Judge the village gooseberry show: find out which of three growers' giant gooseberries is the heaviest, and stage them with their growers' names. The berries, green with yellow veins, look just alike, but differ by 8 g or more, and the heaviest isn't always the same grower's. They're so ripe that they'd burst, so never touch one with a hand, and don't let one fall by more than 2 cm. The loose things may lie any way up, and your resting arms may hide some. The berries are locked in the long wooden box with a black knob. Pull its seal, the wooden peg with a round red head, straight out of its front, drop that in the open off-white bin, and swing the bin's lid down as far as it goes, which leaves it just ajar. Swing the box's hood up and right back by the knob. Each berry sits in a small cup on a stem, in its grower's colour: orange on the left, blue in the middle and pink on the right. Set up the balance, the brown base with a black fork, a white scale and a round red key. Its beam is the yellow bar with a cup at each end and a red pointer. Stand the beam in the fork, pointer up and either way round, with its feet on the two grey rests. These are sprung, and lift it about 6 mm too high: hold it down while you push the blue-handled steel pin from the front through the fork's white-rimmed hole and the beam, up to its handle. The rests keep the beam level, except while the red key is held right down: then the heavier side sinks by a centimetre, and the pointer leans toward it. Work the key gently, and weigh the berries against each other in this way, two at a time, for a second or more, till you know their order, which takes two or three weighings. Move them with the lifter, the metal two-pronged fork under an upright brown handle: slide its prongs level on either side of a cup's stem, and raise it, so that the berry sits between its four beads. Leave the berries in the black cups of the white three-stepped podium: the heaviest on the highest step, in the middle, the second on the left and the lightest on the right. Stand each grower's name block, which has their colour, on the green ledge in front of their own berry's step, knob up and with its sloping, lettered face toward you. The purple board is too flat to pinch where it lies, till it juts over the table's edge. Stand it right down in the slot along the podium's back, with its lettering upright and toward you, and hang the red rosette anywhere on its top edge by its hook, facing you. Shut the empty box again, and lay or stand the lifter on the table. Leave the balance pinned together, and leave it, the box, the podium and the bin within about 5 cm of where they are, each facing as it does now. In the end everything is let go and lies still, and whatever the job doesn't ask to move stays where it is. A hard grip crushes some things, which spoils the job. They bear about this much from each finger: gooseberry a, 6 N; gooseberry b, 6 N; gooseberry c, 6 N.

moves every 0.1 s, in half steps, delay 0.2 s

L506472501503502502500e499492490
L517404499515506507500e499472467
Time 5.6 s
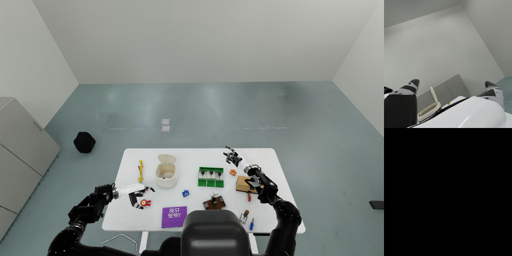C546 R544736425420457542520548586093e600715318 L433740349571555456547510588091e385679282

L525340482526512516500e499456436
L522318457534514525500e502458417
L512348442535510531500e504472413
L503406453528504524500e505488435
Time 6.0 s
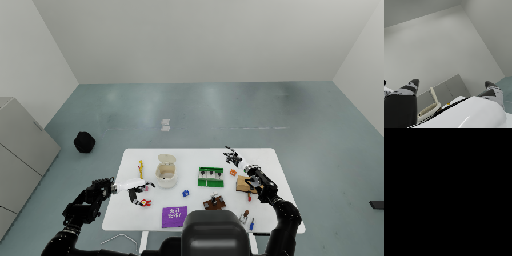C546 R544736425420457542520548586093e600715318 L438713344560568458553504585091e385674274

L496472476510500511500e503496469
L496494495
hold
hold
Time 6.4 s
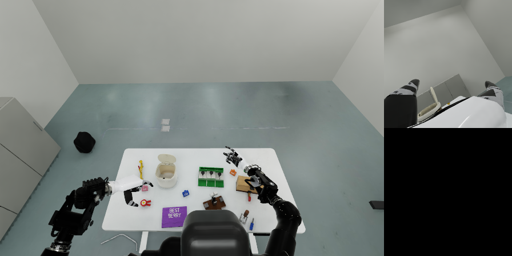C546 R544736425420457542520548586093e600715318 L439702339552578466555500584091e385671265

hold
R525506501500504496500e509502494
R596524500502514485500e530502474
R687546493502526471500e556502447
R765560473501538456500e575496424
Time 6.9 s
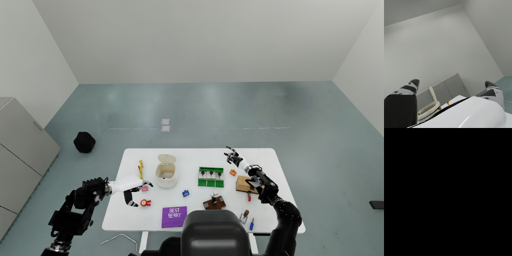C546 R548737425420459543523546586093e602715316 L439702338552578466555500584091e385671265

R812560443498542445500e581486406
R698534457496526465500e548488440
R696520440494526461500e542478439
R733514406490526444500e549466420
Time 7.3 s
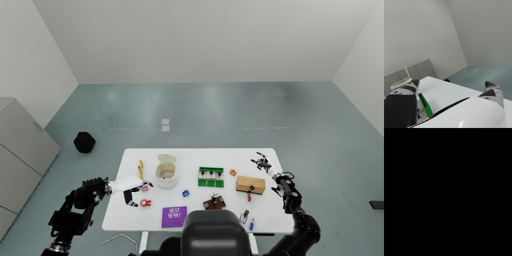C546 R597747418423484561554534577093e615714302 L439702338552578466555500584091e385671265

R766500384487530438500e549452413
R701484398488522450500e532456433
R621484433491514469500e518470459
R550492472496506488500e508486484
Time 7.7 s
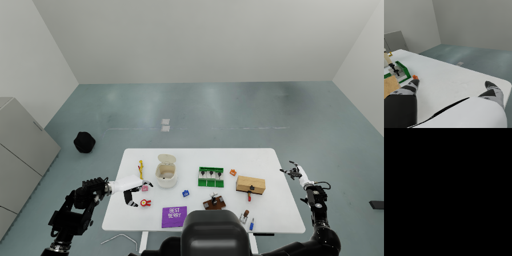C546 R645748398436519574577512563093e623708288 L439702338552578466555500584091e385671265

R511498493
hold
hold
hold
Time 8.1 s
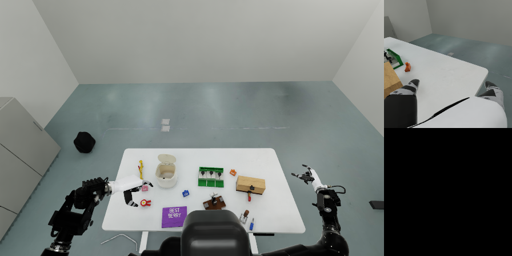C546 R652747394439524576579509561093e625704284 L439702338552578466555500584091e385671265

hold
R493508493497498498500
R483516485495498497500
R468528471493496493489
R456538461489492491489
R463534465489492491500
R464530464491492492492
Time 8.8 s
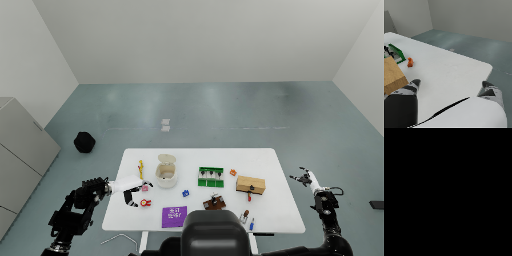C546 R646752389438530572577509563083e626701280 L439702338552578466555500584091e385671265

R457532459490492489492
R453538455487490490500
R469526470493494493500
R471522471495494492491
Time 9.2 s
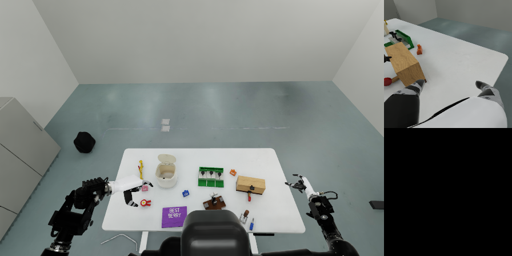C546 R638759382436539566574508567076e627697275 L439702338552578466555500584091e385671265

R457528462494490491491
R450536455490490489500
R468522471493494493500
R466520472494492494491
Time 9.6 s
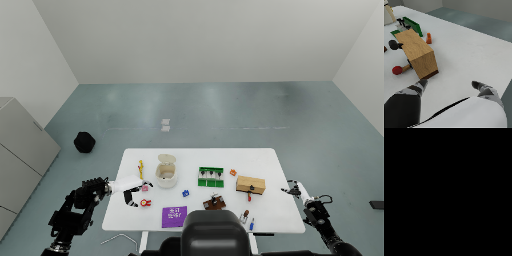C546 R631763376436545562572507569067e627694273 L439702338552578466555500584091e385671265

R456526464495490490491
R446534455493488489500
R466520472495492492500
R465520474497490493493
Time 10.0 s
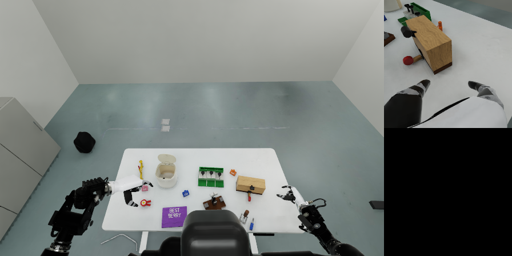C546 R623768369436552556568505573059e627691271 L439702338552578466555500584091e385671265

R453526469498488487493
R441532462496486488500
R461520476497490493500
R458520484500488493500
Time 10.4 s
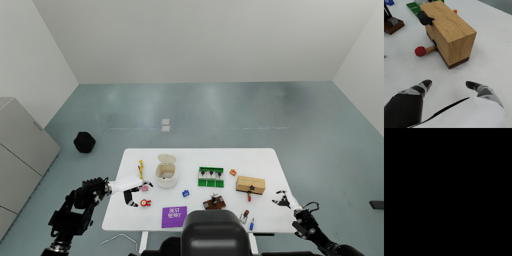C546 R614774362436560549561501579052e627690271 L439702338552578466555500584091e385671265

R443526482503484488500
R434528478505484489500
R433524491509482489500
R435520502511480490500
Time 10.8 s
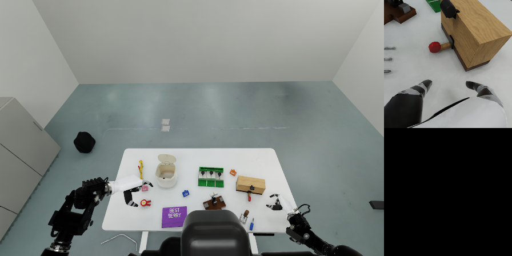C546 R606778359437564544554495584052e627693271 L439702338552578466555500584091e385671265

R442514507510484492500
R468506506505492496500
R472500511506492499500
R473500514509492496500e497532493
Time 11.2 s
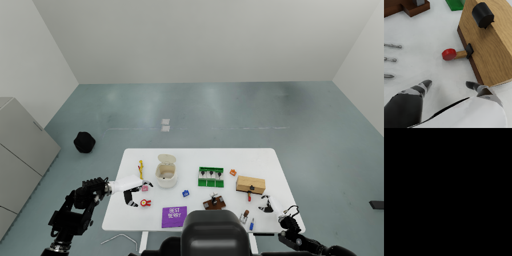C546 R595781359437566541542485589052e627700272 L439702338552578466555500584091e385671265

R477502514509494496500e496534491
R484506507506496499500
R486504508506496499500
R490500508506496499500
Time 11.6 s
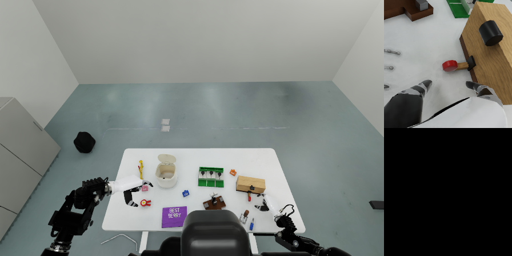C546 R589781361436566541537479591052e626704272 L439702338552578466555500584091e385671265

R490498508504496498500
R489498510507496497500e496522488
R489498510506498499500e495526485
R495504504
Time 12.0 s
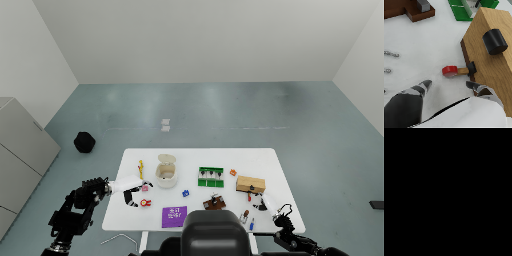C546 R587780364436565541533474591052e626707271 L439702338552578466555500584091e385671265

hold
hold
hold
hold
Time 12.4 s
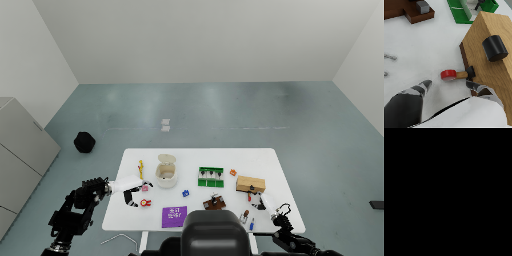C546 R586780364436565542533474591052e625710270 L439702338552578466555500584091e385671265

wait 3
R495506504501498498500
R489512507
R482520510
R477526514
R479520511e485540493
R485512505e487532487
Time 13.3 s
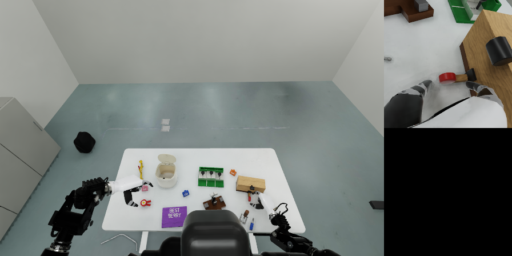C546 R583784366437565542532473591052e624714271 L439702338552578466555500584091e385671265

R496506500501502503460
R498504499499502502460
R500500500500500500476
R500500500500500500476
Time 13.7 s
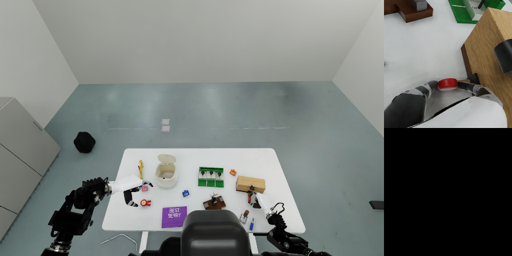C546 R581785367436565542533473591029e622718270 L439702338552578466555500584091e385671265

R501500498500500500476
R500500496
R498500492
R498500485
R496500476
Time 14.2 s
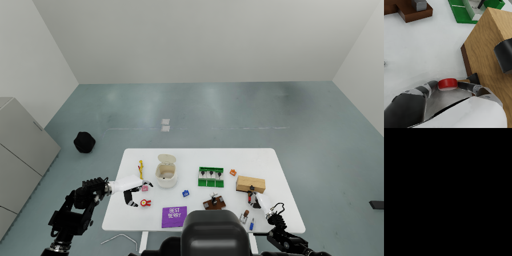C546 R581785367436565542533473591029e622718269 L439702338552578466555500584091e385671265

R495498474e500500474
R494496471e498500468
R494486475
R493476481
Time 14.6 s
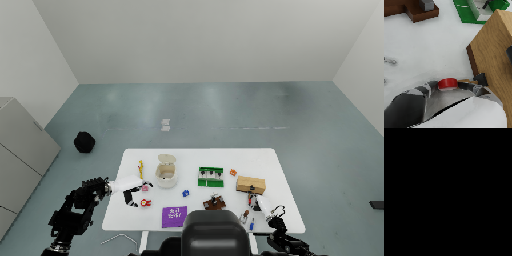C546 R581785363437565542532473591029e623717267 L439702338552578466555500584091e385671265

R496464491
R498460496
R498466499e502486485
R497476498e499496483
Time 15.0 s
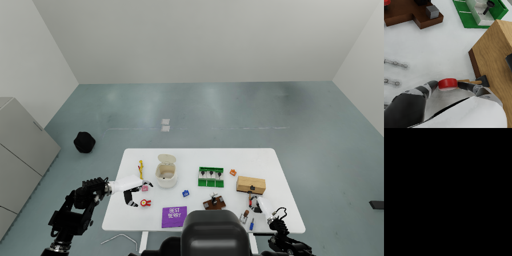C546 R580780360437565542533474591029e624714264 L439702338552578466555500584091e385671265

R496492495
R495498497
R496498500
R496498500
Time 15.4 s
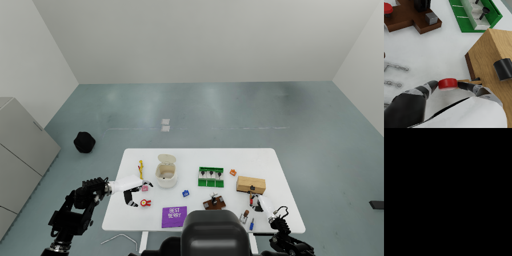C546 R581777360437565542533473591029e624712262 L439702338552578466555500584091e385671265

R496496500
R496496500
hold
hold
hold
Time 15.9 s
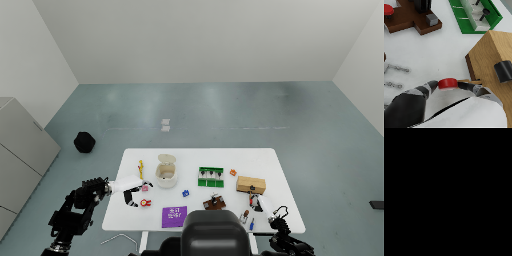C546 R580776359436565542533473591029e624712262 L439702338552578466555500584091e385671265

R490490501502496501490
R483482501502492501490
R463460503507484500490
R447442505512480500490
R435428507513474501490
R428422507513470501490
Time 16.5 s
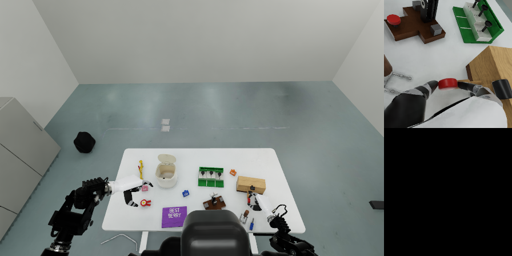C546 R573769360432563538524470592029e625710263 L439702338552578466555500584091e385671265

R423422507515468502490e503494511
R420424507516468501490e501504514
R419428509518468502490
R415430509517466503490
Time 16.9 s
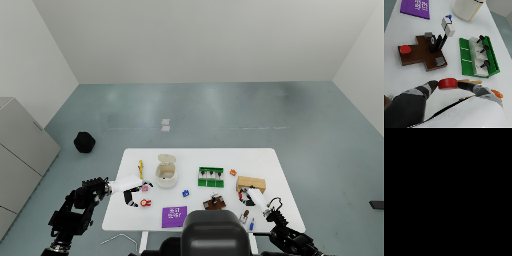C546 R557754361424559528503461592029e625708267 L439702338552578466555500584091e385671265

R423444507515470502490
R430456507514474504490
R444468508512478503490
R444474510511478502490
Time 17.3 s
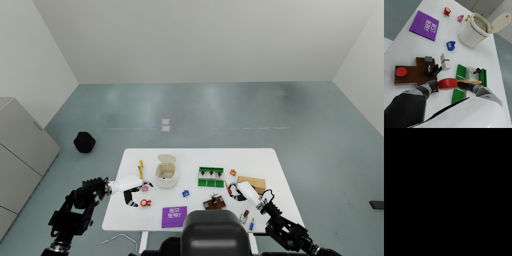C546 R541742361418555516484452586029e624713273 L439702338552578466555500584091e385671265

R438476509512476503490
R447480510511480502490
R445486509511478502490
R435488510513474501490
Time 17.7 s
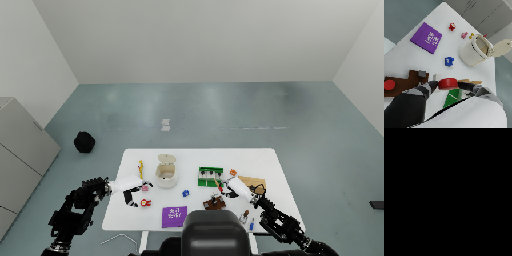C546 R529738362416554507471445578029e621719280 L439702338552578466555500584091e385671265

R445492509511480502490
R445494509510480504490
R441500508509478501490
R445500509509480501490
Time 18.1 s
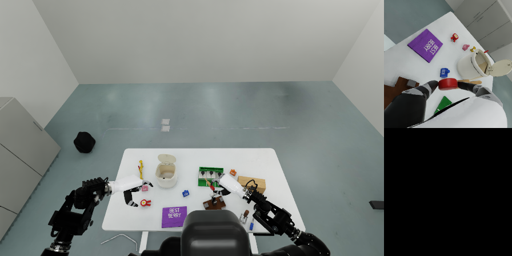C546 R517736363415553497459439567029e616725290 L439702338552578466555500584091e385671265

R455500508508482502490
R464502506506486501490
R471502506504490500490
R476502504504492500490
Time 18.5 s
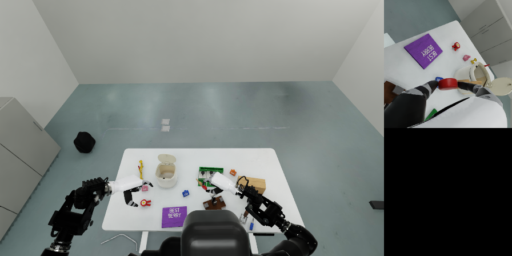C546 R508736364416553489451435558029e610728297 L439702338552578466555500584091e385671265

R481502505503494502490
R485502505502494501490
R486504503503494499490
R486504503503494499490
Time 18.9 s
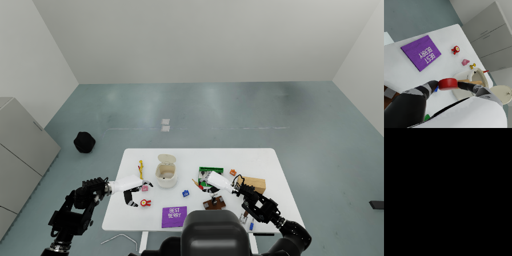C546 R503736364416553485448433553029e607729301 L439702338552578466555500584091e385671265

R483504504
R488502504502496501490
R493502503
R500502504
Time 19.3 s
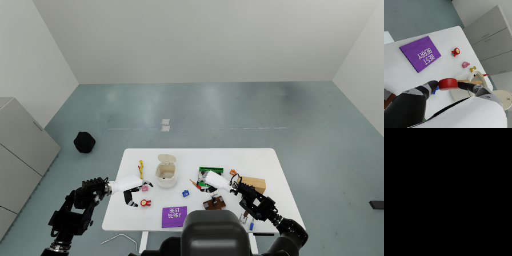C546 R501736364417553483447432550029e605729303 L439702338552578466555500584091e385671265

hold
hold
R501502503
hold
hold
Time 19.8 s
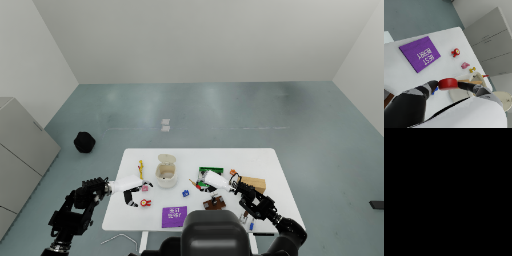C546 R501736364417553483446432550029e604730304 L439702338552578466555500584091e385671265

L504500505e499502506
L516504517499502494500e497504524
L534506537498506487500e497508547
L549508554500510481500e499512570
L566514564500512477500e503516586
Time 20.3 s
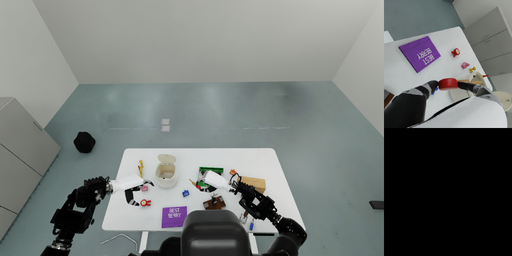C546 R501736364417553483446432550029e604730304 L441703342555575464555499583091e385672270

L578532569494512475500e511524601
L590546572489510477500e520530609
L603548570489510477500e531534610
L608552564490510478500e542536608
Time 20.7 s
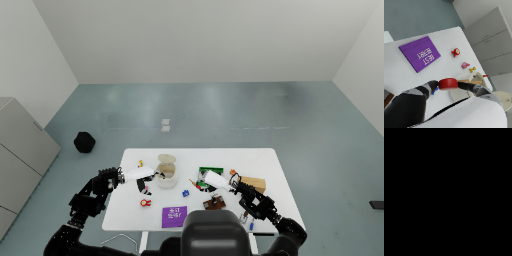C546 R501736364417553483446432550029e604730304 L456707357565564460559490580091e387676287

L611556556490506482500e550536599
L608556545491506485500e554536587
L601554534491506488500e554536576
L587548523494504491500e551532559
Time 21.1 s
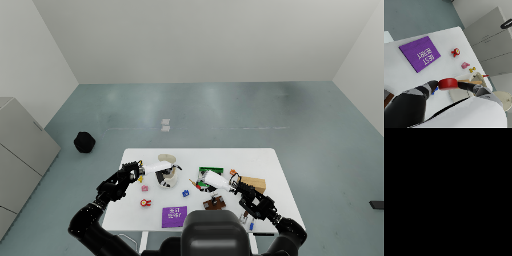C546 R501736364417553483446432550029e604730304 L476718370572552454560487579091e395683306

L567540513494502494500e540524541
L541524506e525514525
L520510503e512506512
L506504501
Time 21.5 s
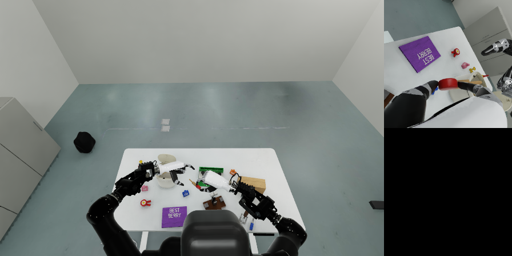C546 R501736364417553483446432550029e604730304 L489725373573547451561487578091e403687316

hold
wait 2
L500512500e503506502
L500530500e504514505
L501536498e504518505
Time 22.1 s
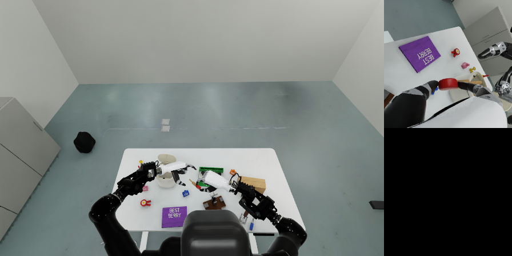C546 R501736364417553483446432550029e604730304 L490726374573547451561486578091e404688317

L501522498e503510502
L501506498
hold
hold
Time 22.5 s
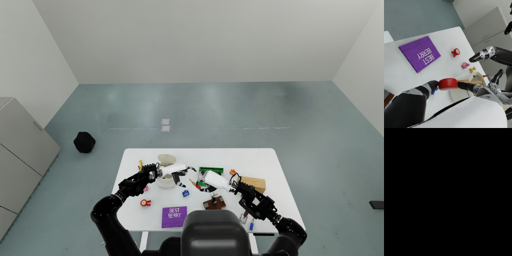C546 R501736364417553483446432550029e604730304 L490731373573547451561487578091e404690317

hold
L501500498500502500460
L501500498500502500460
L500500500500500500465
L500500500500500500481
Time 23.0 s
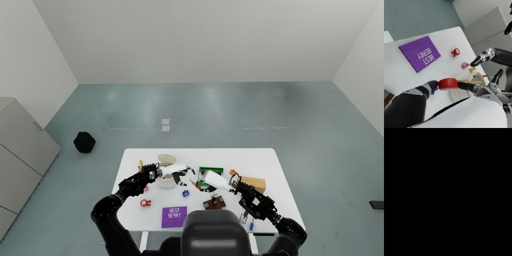C546 R501736364417553483446432550029e604730304 L490731373573547451561487578051e404690317

L500500500500500500493
hold
hold
hold
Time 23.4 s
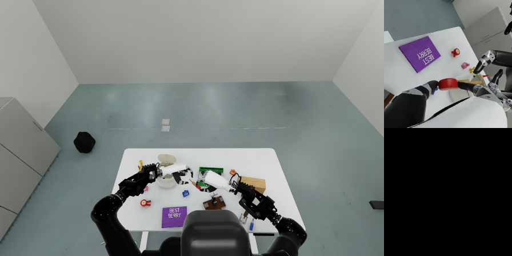C546 R501736364417553483446432550029e604730304 L490731373573547451561487578031e404690317

L504504498
L508506495
L510508492
L510506492
L509506494
L509506494
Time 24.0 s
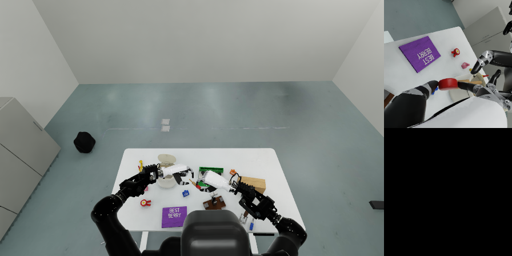C546 R501736364417553483446432550029e604730304 L491732372573547451561487578031e404690317

L509506494
L509506494501502498500
L509506494e498516499
L507506493
